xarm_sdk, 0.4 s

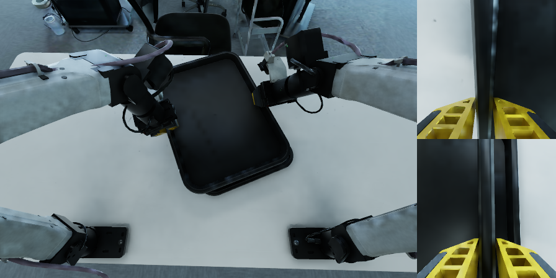R 398 -159 85, 39 34 -86, 36 -91 -20, 17. L 293 118 83, 9 -18 -98, 35 -92 20, 16. Camera 60 0 548, 39 0 -92, 0 -100 0
right.set_servo_cartesian([397.9, -158.6, 84.6, -167.0, -28.5, 15.1])
right.set_gripper_position(151)
left.set_servo_cartesian([293.1, 117.8, 83.3, 168.6, -1.0, 21.1])
left.set_gripper_position(148)

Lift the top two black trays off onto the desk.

right.set_servo_cartesian([385.3, -82.3, 80.5, -166.4, -27.5, 15.1])
right.set_gripper_position(0)
left.set_servo_cartesian([278.9, 191.2, 80.7, 168.3, -0.3, 21.2])
left.set_gripper_position(0)
